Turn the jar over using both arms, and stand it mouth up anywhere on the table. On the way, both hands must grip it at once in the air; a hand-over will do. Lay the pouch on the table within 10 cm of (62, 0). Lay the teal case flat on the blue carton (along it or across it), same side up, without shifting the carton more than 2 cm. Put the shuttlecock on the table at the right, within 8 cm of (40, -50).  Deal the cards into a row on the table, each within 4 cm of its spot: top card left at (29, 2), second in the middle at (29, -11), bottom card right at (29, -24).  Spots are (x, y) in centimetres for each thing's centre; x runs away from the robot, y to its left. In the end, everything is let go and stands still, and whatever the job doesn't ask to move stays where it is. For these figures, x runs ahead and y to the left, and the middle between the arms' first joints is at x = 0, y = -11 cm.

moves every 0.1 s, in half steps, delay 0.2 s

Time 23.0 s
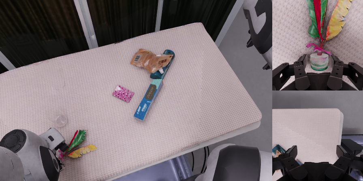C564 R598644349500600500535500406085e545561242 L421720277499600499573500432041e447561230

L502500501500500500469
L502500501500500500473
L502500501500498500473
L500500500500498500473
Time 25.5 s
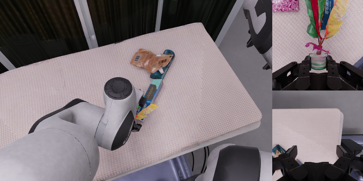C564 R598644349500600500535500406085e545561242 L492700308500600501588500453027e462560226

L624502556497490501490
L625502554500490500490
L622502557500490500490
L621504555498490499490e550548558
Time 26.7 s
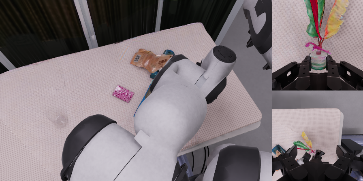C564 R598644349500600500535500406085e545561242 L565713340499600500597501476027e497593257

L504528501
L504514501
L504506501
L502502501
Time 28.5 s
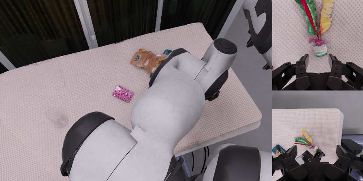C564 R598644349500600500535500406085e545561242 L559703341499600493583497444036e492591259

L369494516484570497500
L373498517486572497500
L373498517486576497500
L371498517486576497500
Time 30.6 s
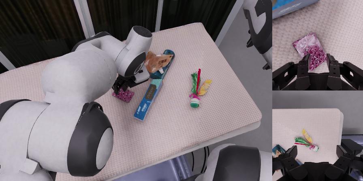C564 R598644349500600500535500406085e545561242 L482716352472594480424466445036e463591271

L495518496
L486514472
L478514448
L469514426
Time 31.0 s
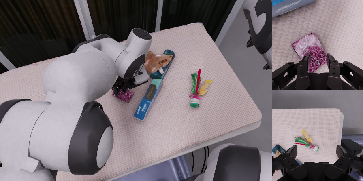C564 R598644349500600500535500406085e545561242 L481718351472594480424466445036e463591271

L468510421
L469502424
L469498426
L469498426
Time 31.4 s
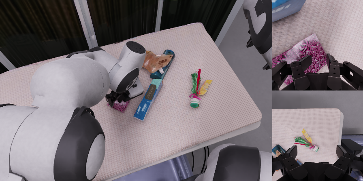C564 R598644349500600500535500406085e545561242 L475720337472594480424466445036e460584265

L468504423
L468506421
L468506421
L468506421
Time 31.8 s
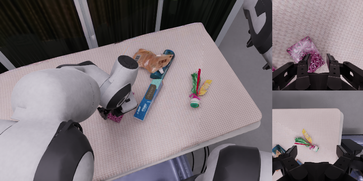C564 R598644349500600500535500406085e545561242 L468719320472594480424466445036e458575256

L468504423
L468504421
L468502423
L469502424
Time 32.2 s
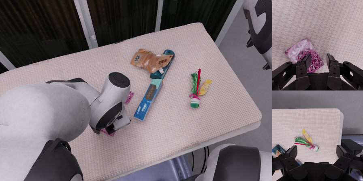C564 R598644349500600500535500406085e545561242 L463720306472594480424466445036e457569248

L469502424
L469502424
L468502423
L471502433
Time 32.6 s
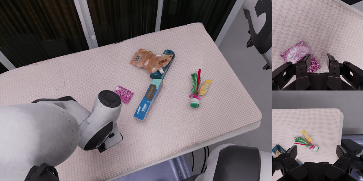C564 R598644349500600500535500406085e545561242 L457720291472594480424466445036e455565240

L475502443
L487502470
L495502490
hold
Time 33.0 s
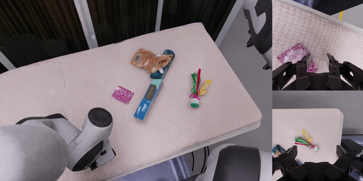C564 R598644349500600500535500406085e545561242 L452720278472594481424466445036e455562233

L499500504
L499500504
hold
hold
hold
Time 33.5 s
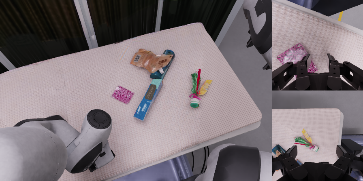C564 R598644349500600500535500406085e545561242 L451720278472594481424466445036e454561231

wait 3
L503478510
L509454518
L526448564
L542460597
L551486626
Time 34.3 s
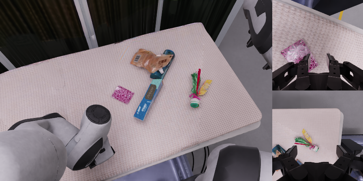C564 R598644349500600500535500406085e545561242 L453713283473594481423467445036e455561231

L549496627
L549492627
L551488626
L553490627
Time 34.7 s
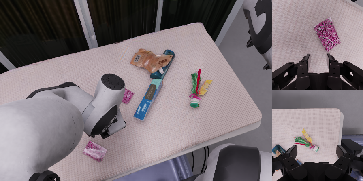C564 R598644349500600500535500406085e545561242 L462711306473594481423467445036e457565241

L551492628
L550496625
L551500622
L540516592
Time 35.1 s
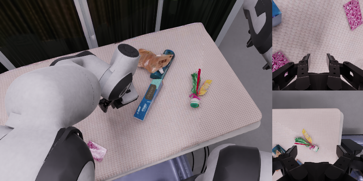C564 R598644349500600500535500406085e545561242 L473710336473594481423467445036e460577258

L528528565
L512528527
L504518512
hold
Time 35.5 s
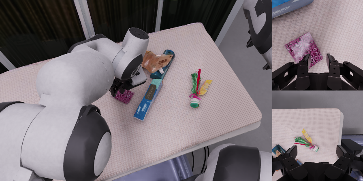C564 R598644349500600500535500406085e545561242 L479715349473594480424466445036e463588268

L502496501
L502494501
L502494501
L502494501
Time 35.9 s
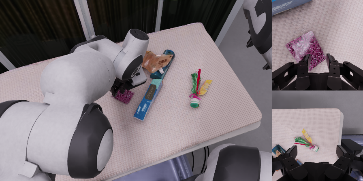C564 R598644349500600500535500406085e545561242 L479717350473594480424466445036e463590270

L502494501
L502496501
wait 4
L501506498
L499512497
L496516494
L493516495
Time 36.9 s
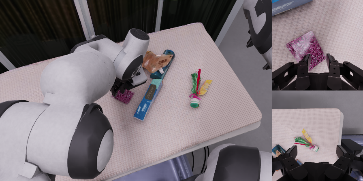C564 R598644349500600500535500406085e545561242 L479717350472594480424466445036e463590270

L477512475
L464510458
L453510435
L454510431
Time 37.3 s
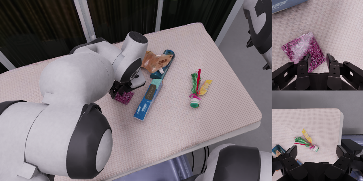C564 R598644349500600500535500406085e545561242 L475719345472594480424466445036e462587268

L464506428
L469502430
L480500425
L487502421
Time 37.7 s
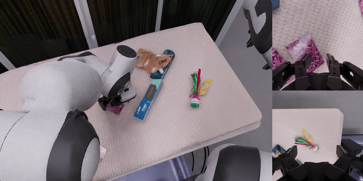C564 R598644349500600500535500406085e545561242 L468720333472594480424466445036e459580262

L499504419
L507506418
L521506421
L527506423
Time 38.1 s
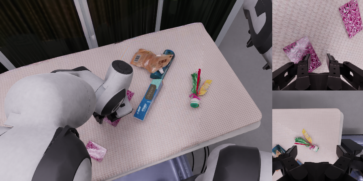C564 R598644349500600500535500406085e545561242 L466719315472594480424466445036e459573253

L536504428
L539502431
L548502434
L551502437
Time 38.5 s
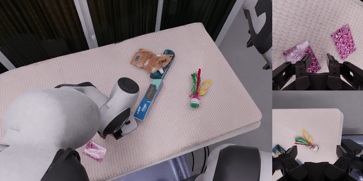C564 R598644349500600500535500406085e545561242 L471720302472594480424466445036e460569247

L548502449
L541502455
L522502478
L507502492
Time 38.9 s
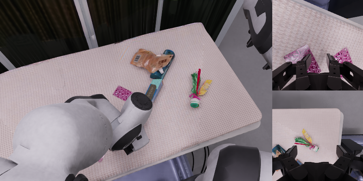C564 R598644349500600500535500406085e545561242 L482720289472594480424466445036e463566242

hold
hold
hold
hold
